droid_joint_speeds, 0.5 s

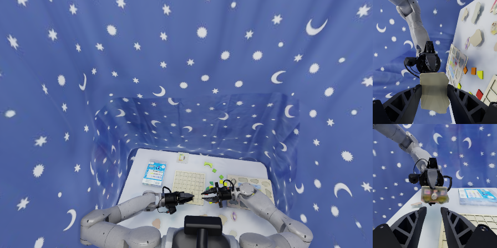R joints -59 -30 27 -95 56 -19 61, 294 -49 151, -13 99 -10, 99 12 -8, 25. L joints 51 -22 -3 -108 49 -29 32, 287 25 154, 14 -99 -7, -13 6 -99, 34. Camera -58 62 1242, 64 2 -77, 5 -100 2

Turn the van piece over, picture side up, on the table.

[-0.03, -0.11, 0.01, 0.08, 0.08, -0.08, 0.04, 0.69, 0.02, -0.11, -0.02, 0.11, 0.08, -0.03, 0.16, 0.67]
